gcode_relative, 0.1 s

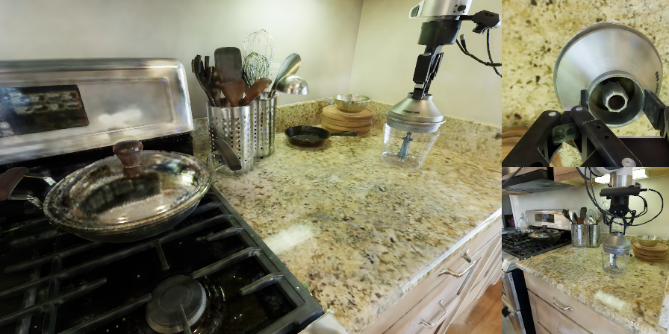R 571 -189 196, 0 0 -100, -30 95 0, 57. Camera 205 504 323, 79 -42 -46, -47 -88 -1

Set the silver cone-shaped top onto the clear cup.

G91 G1 X-0.2 Y-0.1 Z-1.9 A0.0 B0.0 C0.0 S16.3
